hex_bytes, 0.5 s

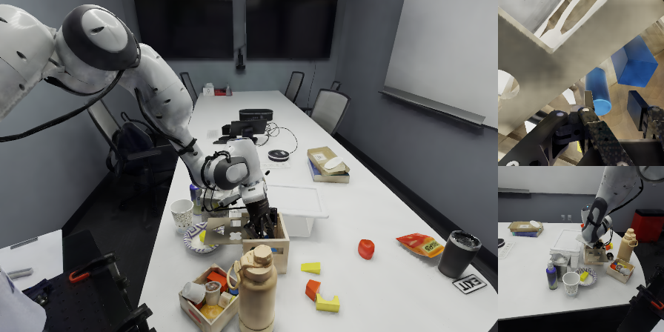R 61 577 589, 26 93 -25, 69 0 73, 39. Camera 666, 0 46 89, 100 0 0

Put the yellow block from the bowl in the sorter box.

7FF7ED4F57F981C7DB8BE
